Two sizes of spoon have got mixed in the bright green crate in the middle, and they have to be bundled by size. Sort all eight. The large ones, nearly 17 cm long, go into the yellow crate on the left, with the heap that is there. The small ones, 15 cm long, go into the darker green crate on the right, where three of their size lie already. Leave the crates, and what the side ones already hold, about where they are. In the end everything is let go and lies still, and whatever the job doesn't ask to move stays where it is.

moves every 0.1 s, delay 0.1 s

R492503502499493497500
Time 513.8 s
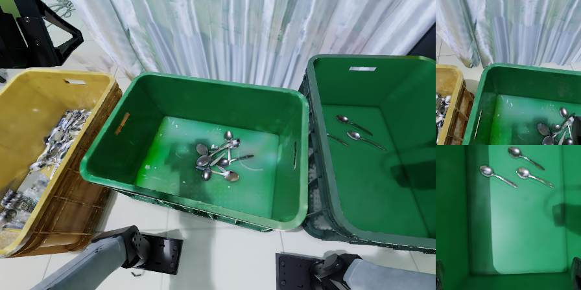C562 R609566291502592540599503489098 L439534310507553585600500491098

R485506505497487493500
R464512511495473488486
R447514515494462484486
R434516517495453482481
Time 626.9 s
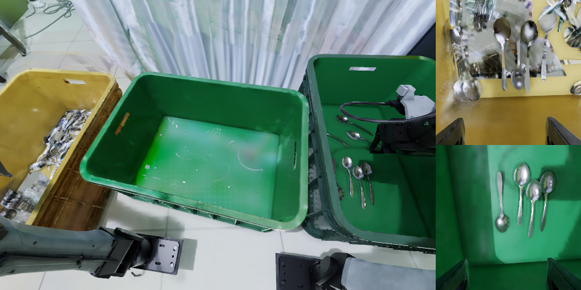C562 R599602295505599509599496490060 L364599274484599507514495599059

done
